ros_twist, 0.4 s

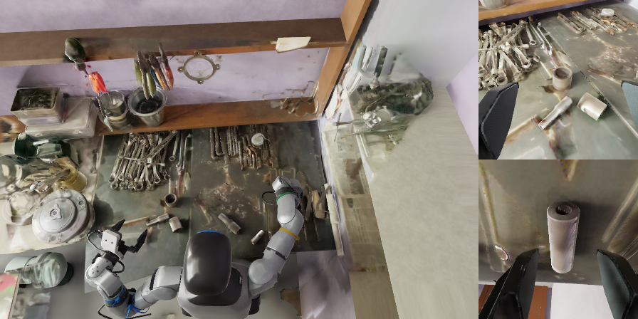R 250 -266 39, -31 -3 -95, 14 -99 -1, 47. L 164 273 195, 89 -38 -27, -38 -92 2, 82. Camera -105 -47 1119, 49 -2 -87, -1 -100 2

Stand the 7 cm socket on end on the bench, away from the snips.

right_twist: {linear: {x: -0.003, y: -0.001, z: -0.003}, angular: {x: 0.00, y: 0.04, z: 0.00}}
right_gripper: {position: 0.047}
left_twist: {linear: {x: 0.000, y: 0.000, z: 0.000}, angular: {x: 0.00, y: 0.00, z: 0.00}}
left_gripper: {position: 0.082}
